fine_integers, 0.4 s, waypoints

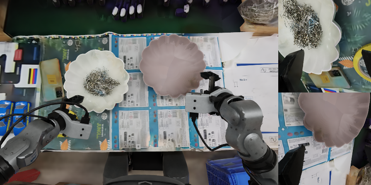R 283 -167 144, 53 23 -81, 83 6 56, 78. L 222 213 89, 44 -22 -87, -80 35 -49, 79. Camera 152 0 697, 20 3 -98, 1 -100 -3
28280,-16735,14413,18188,20837,8022,7846,22208,21333,8861,-15278,23565,-6352,7937

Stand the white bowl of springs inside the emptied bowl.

28275,-16737,14407,18206,20826,8007,7980,23918,20437,5156,-15347,23628,-6535,4628
